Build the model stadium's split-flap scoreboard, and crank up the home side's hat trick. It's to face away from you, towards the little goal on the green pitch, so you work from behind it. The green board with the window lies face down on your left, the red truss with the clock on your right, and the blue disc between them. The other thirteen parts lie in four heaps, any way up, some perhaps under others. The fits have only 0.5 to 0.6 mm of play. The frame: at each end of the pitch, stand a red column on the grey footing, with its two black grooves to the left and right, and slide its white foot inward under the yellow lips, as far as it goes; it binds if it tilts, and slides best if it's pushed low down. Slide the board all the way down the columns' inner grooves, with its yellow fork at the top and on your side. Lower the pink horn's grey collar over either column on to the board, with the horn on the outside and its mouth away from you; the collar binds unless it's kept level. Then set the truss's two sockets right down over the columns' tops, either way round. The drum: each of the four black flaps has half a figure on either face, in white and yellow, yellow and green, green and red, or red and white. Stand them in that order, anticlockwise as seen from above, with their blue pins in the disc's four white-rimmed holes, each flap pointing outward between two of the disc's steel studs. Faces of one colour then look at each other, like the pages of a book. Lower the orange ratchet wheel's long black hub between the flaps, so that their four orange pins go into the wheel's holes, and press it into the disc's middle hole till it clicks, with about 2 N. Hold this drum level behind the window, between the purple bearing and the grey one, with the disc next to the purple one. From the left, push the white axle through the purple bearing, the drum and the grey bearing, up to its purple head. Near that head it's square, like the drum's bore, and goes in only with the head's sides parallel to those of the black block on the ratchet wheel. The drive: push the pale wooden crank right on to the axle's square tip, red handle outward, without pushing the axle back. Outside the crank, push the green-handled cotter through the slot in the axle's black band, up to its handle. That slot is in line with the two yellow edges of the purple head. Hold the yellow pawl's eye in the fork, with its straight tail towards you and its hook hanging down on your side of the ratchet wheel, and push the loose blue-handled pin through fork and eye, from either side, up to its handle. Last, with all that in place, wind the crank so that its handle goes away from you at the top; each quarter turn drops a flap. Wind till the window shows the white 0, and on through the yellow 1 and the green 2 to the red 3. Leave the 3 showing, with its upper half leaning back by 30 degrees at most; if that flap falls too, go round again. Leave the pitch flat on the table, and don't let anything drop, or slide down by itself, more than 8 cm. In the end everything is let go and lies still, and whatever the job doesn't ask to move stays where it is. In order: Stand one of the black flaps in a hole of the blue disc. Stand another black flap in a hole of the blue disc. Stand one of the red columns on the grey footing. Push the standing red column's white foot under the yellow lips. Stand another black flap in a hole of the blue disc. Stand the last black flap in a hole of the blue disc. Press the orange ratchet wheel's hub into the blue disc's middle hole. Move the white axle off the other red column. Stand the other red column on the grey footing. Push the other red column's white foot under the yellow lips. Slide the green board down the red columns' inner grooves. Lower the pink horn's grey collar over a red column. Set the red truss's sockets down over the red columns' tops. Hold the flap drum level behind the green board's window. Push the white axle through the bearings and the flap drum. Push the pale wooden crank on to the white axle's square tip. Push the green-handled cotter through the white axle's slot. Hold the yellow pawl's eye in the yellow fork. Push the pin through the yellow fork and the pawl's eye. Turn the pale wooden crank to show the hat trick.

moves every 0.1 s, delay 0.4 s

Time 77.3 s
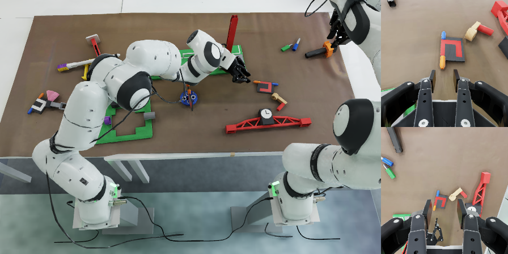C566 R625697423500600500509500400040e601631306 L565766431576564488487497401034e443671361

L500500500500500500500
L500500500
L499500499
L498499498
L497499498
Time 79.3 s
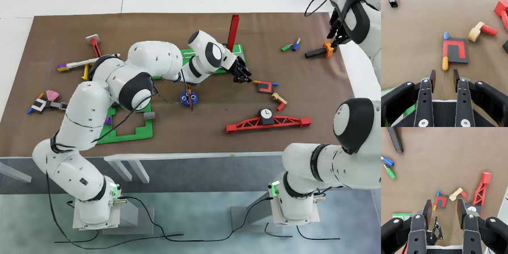C566 R625697424500600500509500400040e602631306 L566767432576564489488498401034e444673362

L504493497502503499500
L507493497502503499507
L509494497502503499507
L515497496502503498506
L521499495503504498500
L521499495503504498500
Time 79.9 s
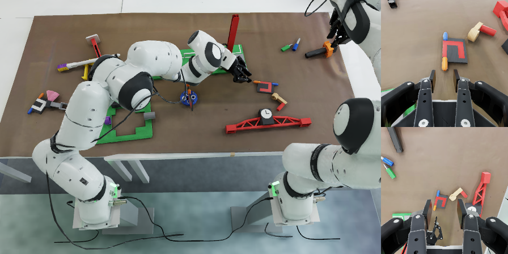C566 R625697424500600500509500400040e602631306 L566767431576564489487498401034e444673362

L525502494503504498500
L528504494503504498500
L531506493503504498500
L533507493503504498500
L534509492503504498500
L535511491502504498500
L533512490502504498500
L532512489501504499500
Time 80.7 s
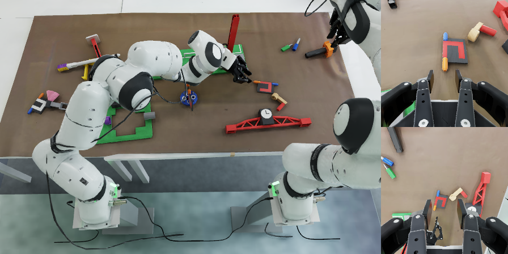C566 R625697424500600500509500400040e602631306 L566767432576564489487498401040e444673362

L530512488501504499500
L529512487501504499500
L527512486500504499500
L526512486500504499500
L526512486500504500500
